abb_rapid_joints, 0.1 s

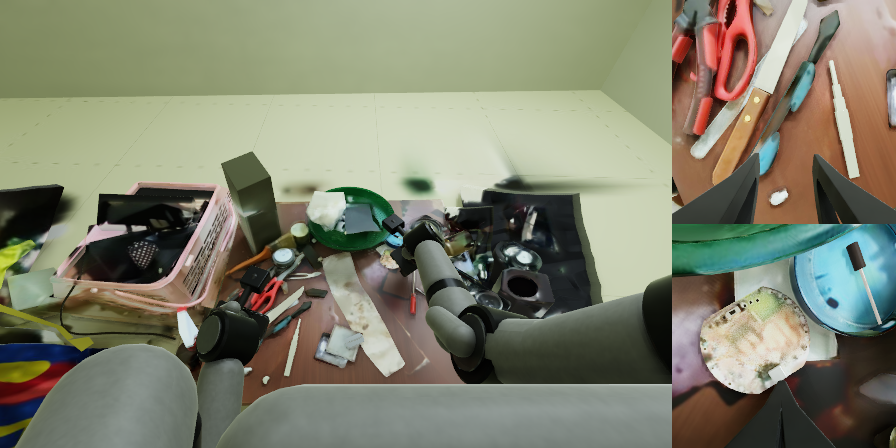R joints -7 -18 9 -62 -61 37 -37, 599 -120 17, 38 10 -92, 54 -83 14, 0. L joints 39 15 1 -144 -50 66 -61, 374 223 96, 40 -16 -90, -37 -93 0, 33. Torso joints 177. Base. Camera 64 58 725, 69 0 -72, 0 -100 0
T_ROB_R: MoveAbsJ [-7.2,-18.4,9.0,-61.9,-61.5,37.1,-36.7], vmax, fine, tool0;
T_ROB_R: g_MoveTo 0.0;
T_ROB_L: MoveAbsJ [38.7,15.5,1.5,-144.0,-50.0,66.1,-60.8], vmax, fine, tool0;
T_ROB_L: g_MoveTo 33.4;
Set_torso [176.7];
Set_base [0.0,0.0,0.0];

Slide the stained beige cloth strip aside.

T_ROB_R: MoveAbsJ [-7.0,-18.4,9.0,-62.5,-61.5,37.1,-36.6], vmax, fine, tool0;
T_ROB_L: g_MoveTo 34.5;
